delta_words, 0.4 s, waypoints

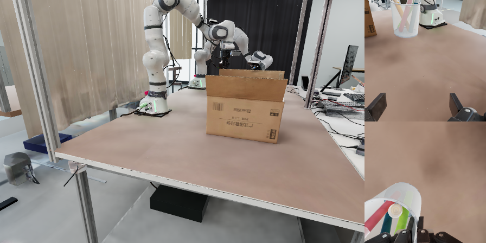R 304 167 1561, -4 100 2, -63 -2 -78, 8. L 530 241 1786, -75 47 -46, -54 -4 84, 88. Camera 413, 0 33 95, 100 -1 0

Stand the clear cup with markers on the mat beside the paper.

R right 95 down 20 away 115 tipaway 3 cw 1 tipleft 2 close 8 L left 24 down 24 near 30 tipnear 3 cw 8 tipleft 2
